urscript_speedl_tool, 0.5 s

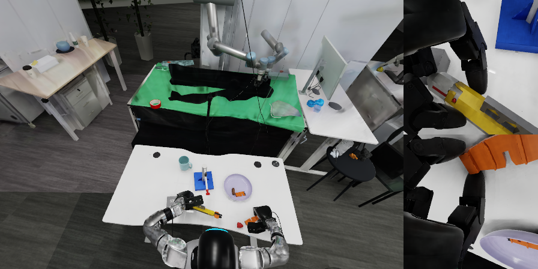R 376 1152 324, 0 100 0, -39 0 92, 23, tips -9 69 131, -7 101 128, -48 45 62. L -28 1078 364, 35 88 -32, -22 -26 -94, 27, tips 5 -71 131, 6 -103 130, -40 -46 63. Camera 1163, 2 75 66, 100 -2 0

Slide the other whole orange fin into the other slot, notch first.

speedl(in_tool([0.004, 0.001, -0.033, 0.00, 0.00, -0.02]), a=5) # right
rq_move(255) # right
set_thumb([0.000, 0.000, 0.000]) # right
set_index([0.000, 0.000, 0.000]) # right
set_middle([0.000, 0.000, 0.000]) # right
speedl(in_tool([0.000, 0.000, 0.000, 0.00, 0.00, 0.00]), a=5) # left
rq_move(254) # left
set_thumb([0.000, 0.000, 0.000]) # left
set_index([0.000, 0.000, 0.000]) # left
set_middle([0.000, 0.000, 0.000]) # left
